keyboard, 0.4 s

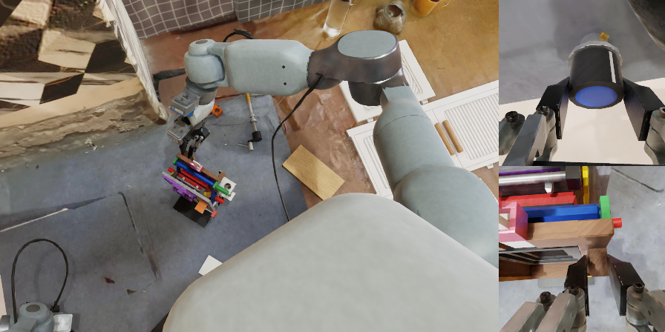R -173 991 328, -26 86 -43, -85 0 53, 18. L -625 1149 -103, -50 86 -1, 1 0 -100, 42. Camera 1202, 0 96 29, 100 0 0

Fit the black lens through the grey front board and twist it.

R> x12 L> d1 r12 x13
